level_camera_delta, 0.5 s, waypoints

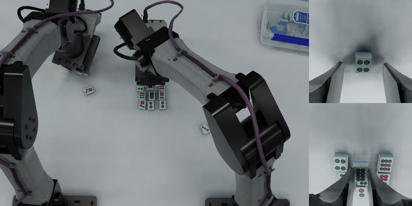R -16 822 334, -3 95 30, 100 3 -1, 16. L -209 842 381, 10 97 22, 94 -1 -35, 45. Camera 860, -1 95 32, 100 1 0

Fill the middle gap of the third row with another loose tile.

R502504500500501499493 L502499504502503500501
